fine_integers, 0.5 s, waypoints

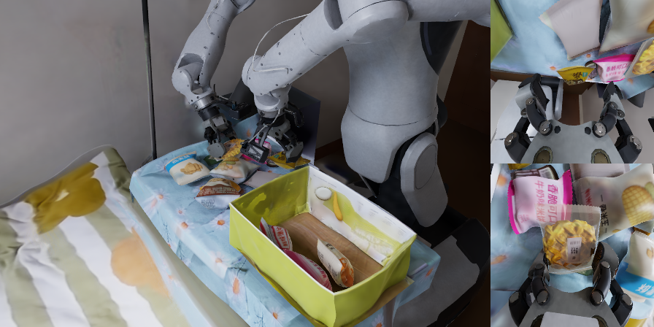R 284 -278 31, -14 60 -79, 93 34 10, 83. L 231 -112 99, -24 -7 -97, 22 -98 2, 105. Camera 847 598 711, -48 -67 -57, -81 58 0
28357,-27818,3134,-14474,-21504,-6078,8296,23104,-11184,9878,30515,3354,-3903,10541

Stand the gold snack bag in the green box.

28333,-27781,3122,-14472,-21504,-6082,8094,22801,-11415,9322,30439,3516,-4097,10650
